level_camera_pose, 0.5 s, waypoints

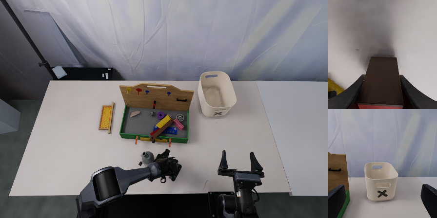R 304 700 180, 7 1 100, 100 -3 -7, 100. L -23 935 190, -28 93 22, -51 5 -86, 40. Camera 988, 2 88 48, 100 -2 0
R576675295507501600600497493100 L494734297472593522449505414040

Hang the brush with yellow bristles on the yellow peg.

R570675298494515599598483508035 L495730296474594523448506415062
